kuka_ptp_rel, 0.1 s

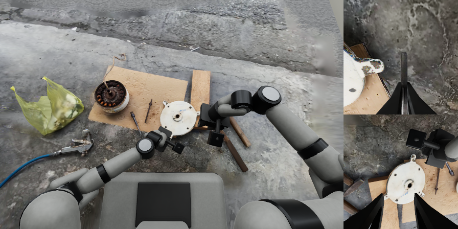R joints -29 65 -31 -119 -18 -50 -79, 354 -146 300, -12 27 -95, 16 95 25, 37. L joints -8 30 -56 -108 -64 27 -75, 341 14 60, 2 -9 -100, -88 46 -6, 6. Camera 145 -21 951, 36 0 -93, 1 -100 1

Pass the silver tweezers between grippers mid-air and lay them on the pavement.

R: PTP_REL {A1 1.17, A2 -0.07, A3 0.25, A4 1.05, A5 1.35, A6 -0.13, A7 1.78}
R: GRIP(37.9)
L: PTP_REL {A1 1.09, A2 3.09, A3 2.10, A4 -3.52, A5 3.60, A6 -2.04, A7 2.25}
L: GRIP(0.0)
